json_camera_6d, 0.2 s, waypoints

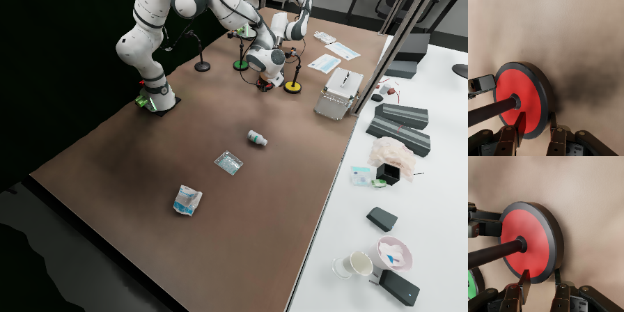R 167 -441 1209, -9 2 100, 6 100 -1, 33. L 226 -516 1258, -14 92 36, 22 -32 92, 33. Camera 765, 1 -57 -82
{"right": {"position": [0.167, -0.441, 1.209], "rotation": [0.994, -0.061, 0.089, 0.062, 0.998, -0.010], "gripper": 0.033}, "left": {"position": [0.226, -0.516, 1.258], "rotation": [-0.966, -0.207, 0.153, 0.215, -0.324, 0.921], "gripper": 0.033}}

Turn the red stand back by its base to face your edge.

{"right": {"position": [0.157, -0.469, 1.217], "rotation": [0.994, -0.081, 0.077, 0.079, 0.996, 0.032], "gripper": 0.032}, "left": {"position": [0.231, -0.502, 1.244], "rotation": [-0.965, -0.216, 0.146, 0.209, -0.305, 0.929], "gripper": 0.032}}
